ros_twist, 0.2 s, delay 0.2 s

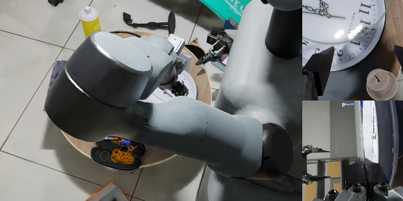R 180 -234 71, 58 81 0, 0 0 -100, 2. L 217 -33 156, -11 -29 -95, -97 23 4, 67. Camera 108 478 1016, 17 -47 -87, -94 -33 0

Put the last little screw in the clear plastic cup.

right_twist: {linear: {x: 0.007, y: 0.025, z: -0.023}, angular: {x: 0.00, y: 0.01, z: -0.01}}
right_gripper: {position: 0.000}
left_twist: {linear: {x: 0.038, y: -0.111, z: 0.094}, angular: {x: -0.33, y: 0.06, z: -0.20}}
left_gripper: {position: 0.101}
